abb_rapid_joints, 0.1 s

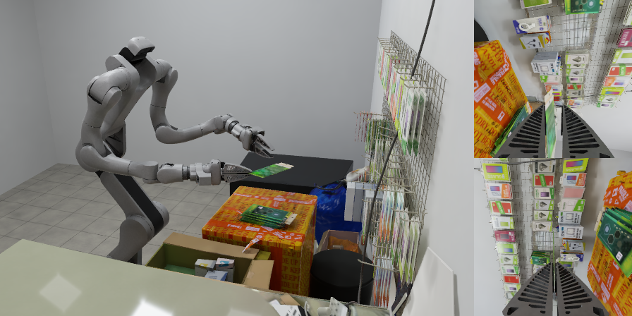R joints -80 2 0 -118 85 -21 4, 539 -90 184, 94 34 1, 2 -3 -100, 4. L joints 60 -11 -20 -120 -105 53 39, 578 98 215, 83 -52 -21, 17 -12 98, 29. Camera 1057 -1673 855, -32 88 -34, 94 34 0
T_ROB_R: MoveAbsJ [-80.1,2.4,-0.2,-117.8,84.8,-20.7,4.0], vmax, fine, tool0;
T_ROB_R: g_MoveTo 3.7;
T_ROB_L: MoveAbsJ [60.4,-10.7,-20.2,-120.1,-104.6,52.7,38.5], vmax, fine, tool0;
T_ROB_L: g_MoveTo 29.4;

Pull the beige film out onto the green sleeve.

T_ROB_R: MoveAbsJ [-80.5,3.3,0.1,-117.8,85.9,-21.1,3.4], vmax, fine, tool0;
T_ROB_R: g_MoveTo 0.0;
T_ROB_L: MoveAbsJ [59.8,-10.0,-19.6,-119.0,-105.2,51.9,38.4], vmax, fine, tool0;
T_ROB_L: g_MoveTo 29.0;
